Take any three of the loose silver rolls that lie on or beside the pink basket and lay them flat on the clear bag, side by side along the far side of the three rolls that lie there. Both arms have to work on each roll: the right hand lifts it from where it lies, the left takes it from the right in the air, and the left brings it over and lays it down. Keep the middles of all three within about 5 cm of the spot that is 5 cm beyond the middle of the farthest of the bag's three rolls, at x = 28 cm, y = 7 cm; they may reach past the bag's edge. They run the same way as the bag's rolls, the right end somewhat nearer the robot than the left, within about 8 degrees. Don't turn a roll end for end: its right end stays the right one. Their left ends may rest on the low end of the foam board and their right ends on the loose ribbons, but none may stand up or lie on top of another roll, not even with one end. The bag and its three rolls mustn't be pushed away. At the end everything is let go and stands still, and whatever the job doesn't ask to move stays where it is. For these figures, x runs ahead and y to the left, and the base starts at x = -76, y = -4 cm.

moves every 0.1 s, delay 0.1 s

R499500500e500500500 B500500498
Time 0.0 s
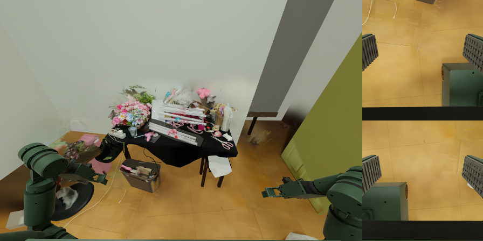C531 R608648321498594533600503497086e615636271 L392649336499596528600501497087e385632280 E500532

R497501502500502501500e498500500
R494502504500505502500e496500500
R490503505499506502500e494500501
R487504507499508503500e493500501
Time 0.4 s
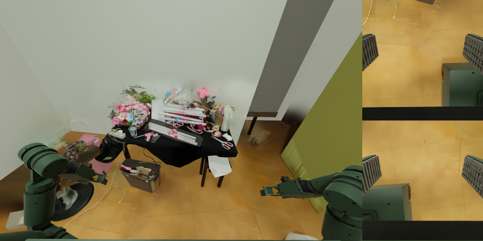C531 R606648322498595532599505490086e613636271 L392649336499596528600501497087e385632280 E500532

R485505509500510503500e491501500
R483505509499511503500e490501500
R479506509499512504500e488500501
R477506511500514504500e487501500
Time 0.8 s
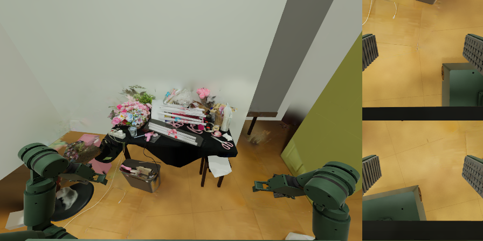C531 R599650326498595532596510475086e610636271 L392649336499596528600501497087e385632280 E500532

R475506511500515505500e486501500
R473507512501516505500e485501500
R471507513501517504500e484500499
R470506512501517504500e483499500
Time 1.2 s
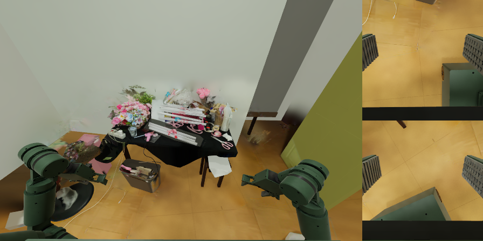C531 R588653331500594533586517452086e604636271 L392649336499596528600501497087e385632280 E500532

R468505512503517505500e482500499
R466505512503517505500e482500498
R466504512503517505500e482498499
R465502512505517506500e482498498
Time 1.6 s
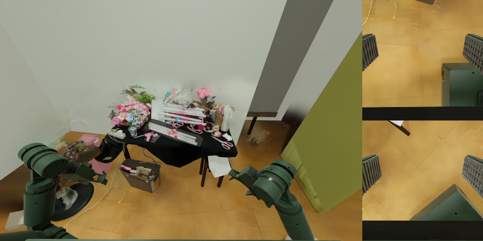C531 R574655337502593537568525432086e596636271 L392649336499596528600501497087e385632280 E500532

R464501511506517506500e481498497
R463500510506517506500e481498498
R463498510507516507500e481497498
R463496509508515507500e481497497
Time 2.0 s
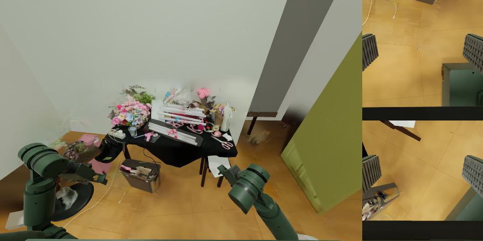C531 R557655343504589546541540418086e587635270 L392649336499596528600501497087e385632280 E500532

R464495508507514507500e482496498
R463493507508513508500e482496498
R464492506509512508500e483496496
R465492505508511508500e483496497
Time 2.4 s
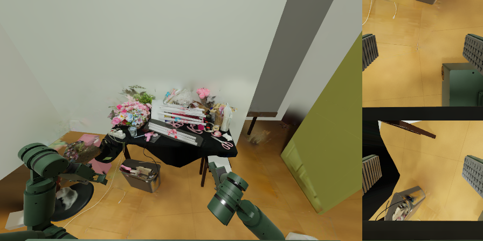C531 R541652346505583556518555418086e580633269 L392649336499596528600501497087e385632280 E500532

R466490504508510508500e484495498
R469489504508509508500e486496497
R471489503507507508500e487496497
R474490501506506507500e489496497
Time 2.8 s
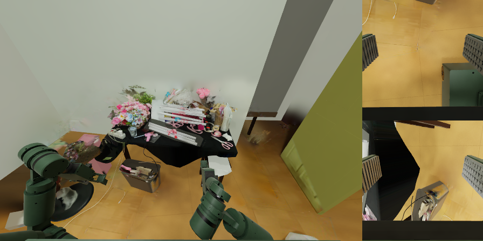C531 R529648348504577564501564423086e574632267 L392649336499596528600501497087e385632280 E500532

R477491500506506507500e490497498
R480492501505504506500e492497498
R485493500503503504500e493498498
R489494500503502503500e495498499
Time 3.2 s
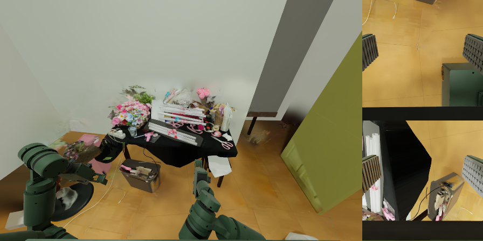C531 R520644349502572570489570429086e570631266 L392649336499596528600501497087e385632280 E500532

R494497500e499500499
R498500500e499500500
hold
hold
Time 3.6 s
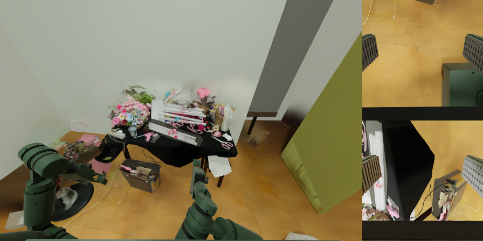C531 R517643349501570571487571431086e569630266 L392649336499596528600501497087e386632281 E500532

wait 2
L501500501e501500501
L505501504500497499500e503499502
L510501507499494497500e507498505
L514502510498492495500e511497508
L518502514498489494500e514496509
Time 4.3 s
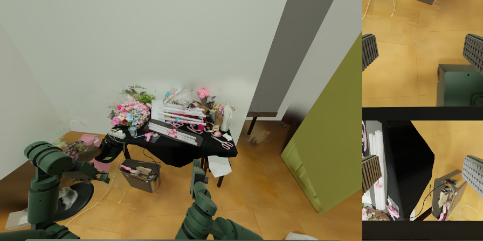C531 R517643349501570571487571431086e569630266 L394649338501596527600498504087e388631282 E500532

L522501516498487494500e516495511
L527501518497486493500e519493512
L531501519496484493500e521492514
L533500520496483493500e523490514
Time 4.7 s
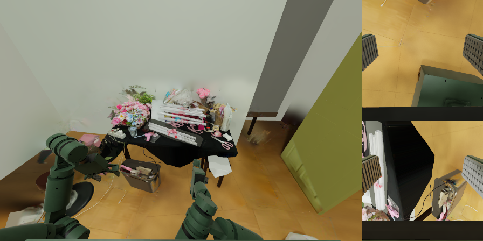C531 R517643349501570571487571431086e569630266 L405650345505597523596489526087e395629287 E500532

L537499521496483493500e525489514
L540498520496482493500e527487514
L542496519495481493500e527485514
L543495518495481494500e527483514
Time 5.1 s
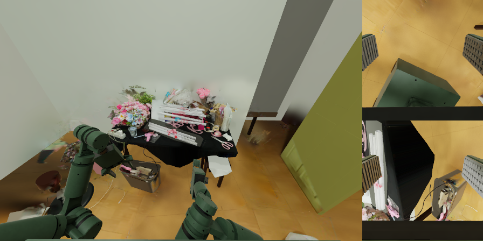C531 R517643349501570571487571431086e569630266 L421650354510598518583482552087e406624293 E500532

L545493517495481495500e528482513
L546492515495482495500e528480512
L544492512496483496500e527480510
L544491510496483498500e527479509
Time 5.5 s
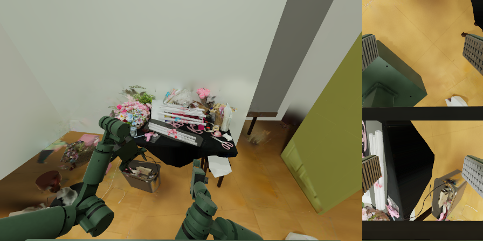C531 R517643349501570571487571431086e569630266 L441647360513598514563481576087e418616298 E500532

L543490508496484498500e526478508
L540490507496485498500e524478506
L538490505497485499500e523479505
L535490502498487500500e521481503
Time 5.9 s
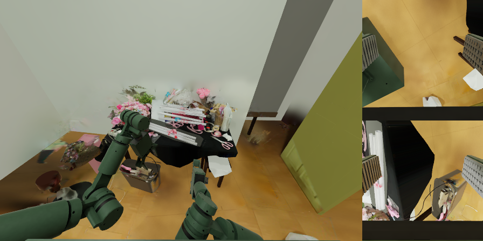C531 R517643349501570571487571431086e569630266 L459644364513599511541485590087e428607301 E500532

L531491501498489500500e519482502
L526492500498490500500e516484501
L522493499499491501500e513486501
L517494500500493501500e510490500
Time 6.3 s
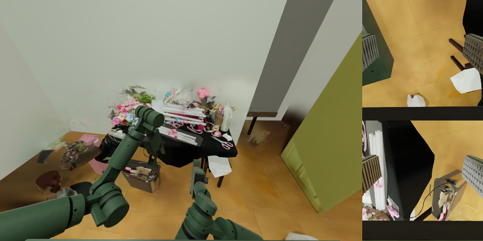C531 R517643349501570571487571431086e569630266 L472640364510599510523488597087e436599302 E500532

L512495500500495500500e508492500
L507497500e504495500
L503499500e502498500
hold
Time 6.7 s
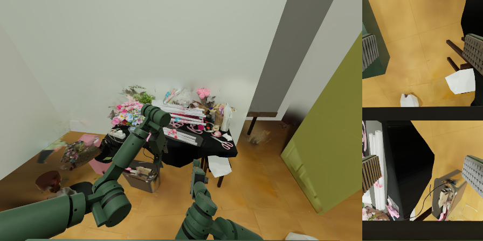C531 R517643349501570571487571431086e569630266 L475639364510599511518488598087e439597302 E500532

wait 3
B505500500
B510500499
B514500499
B518500499
B519500499
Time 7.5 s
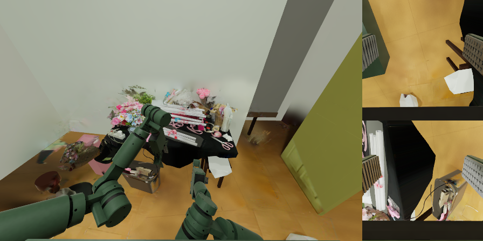C532 R517646348501570571487571431086e569632266 L475641363510599511518488598087e438599301 E500532

B519500499
B519500499
B519501499
B519501499
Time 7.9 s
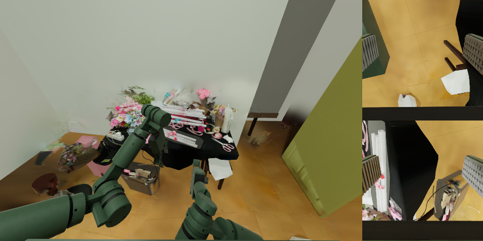C532 R520647348501570571487571431086e572634266 L478642363510599511518488598087e442600301 E500532

B519500499
B519501499
B519501500
B519501500
